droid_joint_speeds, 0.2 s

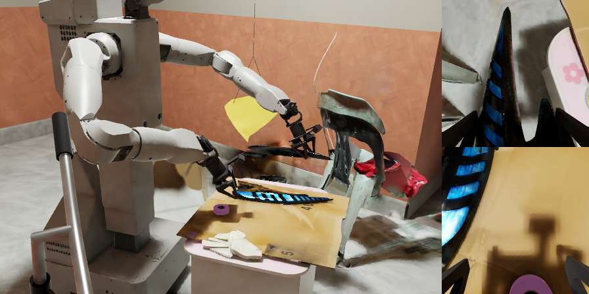R joints -56 -50 94 114 -98 -18 -51, 509 -80 94, 56 20 -81, 33 -94 -1, 89. L joints 65 56 -88 -81 89 35 -10, 715 329 117, 52 -17 -84, -29 -96 1, 73. Camera 960 -1448 791, -33 88 -34, 94 35 0

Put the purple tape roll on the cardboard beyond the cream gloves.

[0.22, -0.28, 0.02, 0.25, 0.46, 0.18, 0.15, 0.00, 0.00, 0.00, 0.00, 0.00, 0.00, 0.00, 0.00, 0.64]
